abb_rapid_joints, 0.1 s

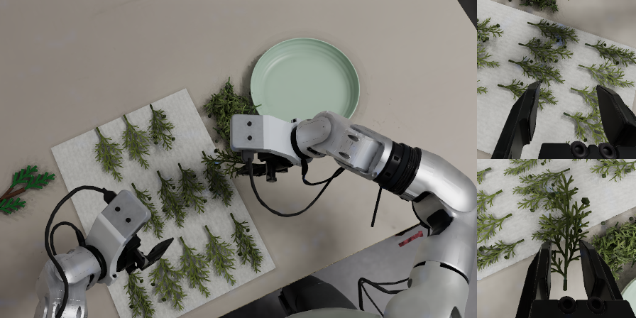R joints -53 -50 44 -5 47 51 38, 318 -43 94, 24 65 -72, 94 -35 -1, 25. L joints -25 75 -18 -22 -47 42 -50, 266 116 113, 26 -69 -67, -94 -35 0, 53. Camera 89 54 926, 27 -11 -96, -36 -93 0
T_ROB_R: MoveAbsJ [-53.5,-49.8,43.5,-5.1,46.6,50.9,37.9], vmax, fine, tool0;
T_ROB_R: g_MoveTo 24.9;
T_ROB_L: MoveAbsJ [-24.7,75.0,-18.1,-21.5,-47.3,41.8,-49.8], vmax, fine, tool0;
T_ROB_L: g_MoveTo 52.5;

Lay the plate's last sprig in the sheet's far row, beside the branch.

T_ROB_R: MoveAbsJ [-55.7,-49.2,48.3,-6.2,42.8,45.7,45.6], vmax, fine, tool0;
T_ROB_R: g_MoveTo 0.0;
T_ROB_L: MoveAbsJ [-32.3,71.4,-24.0,-24.4,-45.4,45.7,-52.1], vmax, fine, tool0;
T_ROB_L: g_MoveTo 53.9;
